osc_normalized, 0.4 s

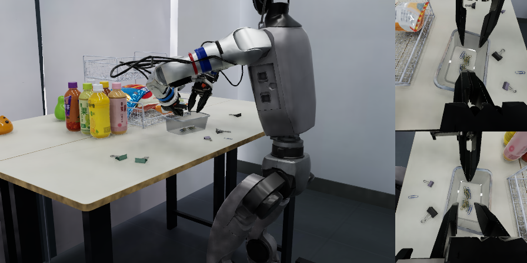R 299 -34 71, 0 63 -77, 100 0 -1, 31. L 306 29 63, 6 -72 -69, -100 -10 1, 0. Camera -522 1077 351, 57 -78 -25, -81 -59 0

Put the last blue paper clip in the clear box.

[-0.149, 0.035, 0.102, -0.090, -0.017, 0.421, 0.24, -0.049, 0.177, 0.120, 0.061, 0.011, 0.062, 1.00]
